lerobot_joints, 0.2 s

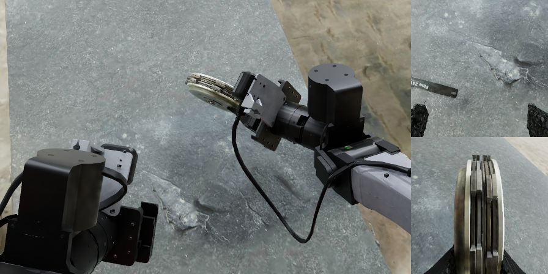R joints 3 84 38 16 -30 -39, 395 -118 137, 73 53 -44, 68 -65 35, 29. L joints -26 64 63 -58 0 -1, 246 102 201, 46 -21 -86, -42 -91 0, 82. Camera 95 21 700, 40 -11 -91, -26 -96 0
{"right_j1.pos": 2.7, "right_j2.pos": 84.4, "right_j3.pos": 38.5, "right_j4.pos": 16.0, "right_j5.pos": -30.3, "right_j6.pos": -38.6, "right_grip.pos": 31, "left_j1.pos": -25.9, "left_j2.pos": 63.6, "left_j3.pos": 62.7, "left_j4.pos": -58.2, "left_j5.pos": -0.5, "left_j6.pos": -1.3, "left_grip.pos": 87}

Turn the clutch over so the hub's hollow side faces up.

{"right_j1.pos": 3.3, "right_j2.pos": 84.2, "right_j3.pos": 37.2, "right_j4.pos": 17.6, "right_j5.pos": -28.7, "right_j6.pos": -79.3, "right_grip.pos": 0, "left_j1.pos": -25.9, "left_j2.pos": 63.6, "left_j3.pos": 62.7, "left_j4.pos": -58.2, "left_j5.pos": -0.5, "left_j6.pos": -1.3, "left_grip.pos": 86}
